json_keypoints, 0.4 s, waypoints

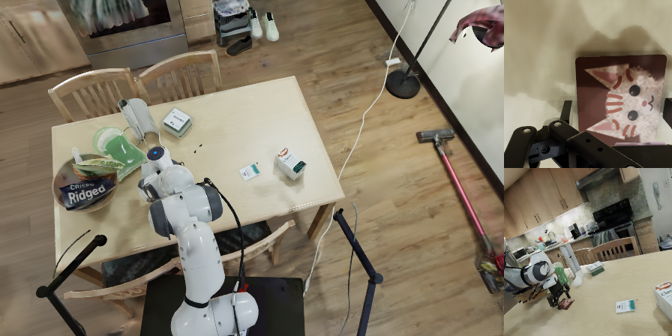R 596 263 4, 1 0 -100, 99 15 1, 88. Camera -102 -100 1589, 46 0 -89, 0 -100 1
{"arm": {"points": [595.3, 262.9, 123.8, 542.8, 254.5, 3.5, 649.3, 270.6, 4.2]}}

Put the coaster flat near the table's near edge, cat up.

{"arm": {"points": [597.2, 263.3, 123.7, 544.9, 254.3, 3.3, 651.6, 270.5, 4.2]}}
